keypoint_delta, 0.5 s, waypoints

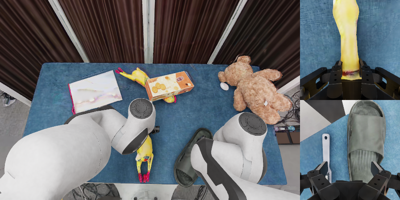R 250 785 82, -3 99 -12, -87 3 49, 85. L -23 852 180, 0 100 -1, 100 0 -4, 28. Camera 890, 0 93 37, 100 0 0

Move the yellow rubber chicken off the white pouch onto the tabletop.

R499506500497500502505499498 L500506500472501501528500499
